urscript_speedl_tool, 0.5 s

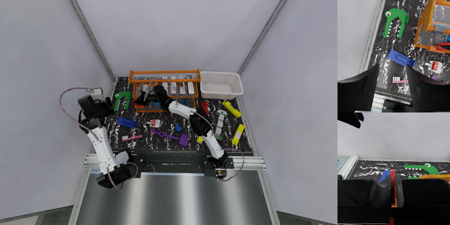R -231 744 502, -100 0 -2, -2 -2 100, 6. L -375 678 409, -17 57 80, 98 0 20, 58. Camera 975, -1 87 49, 100 1 0

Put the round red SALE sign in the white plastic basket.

speedl(in_tool([0.036, 0.010, -0.004, -0.03, 0.01, -0.02]), a=5) # right
rq_move(255) # right
speedl(in_tool([0.000, 0.000, 0.000, 0.00, 0.00, 0.00]), a=5) # left
rq_move(79) # left
